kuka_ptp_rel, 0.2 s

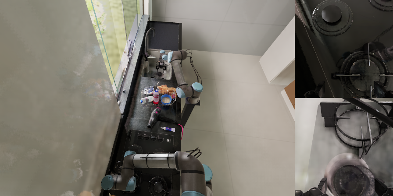R joints 21 -20 59 -108 -82 20, 410 -996 46, 0 37 -93, 100 0 0, 87. L joints 93 -66 92 -109 -101 -61, 593 508 375, -10 -20 -97, -90 43 0, 88. Camera 383 614 1640, 8 -57 -82, -99 -14 0

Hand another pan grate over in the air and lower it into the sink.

R: PTP_REL {A1 -0.09, A2 -1.09, A3 -0.22, A4 1.24, A5 -0.04, A6 -0.09}
R: GRIP(87.6)
L: PTP_REL {A1 -0.16, A2 0.54, A3 1.16, A4 -1.73, A5 -0.02, A6 -0.14}
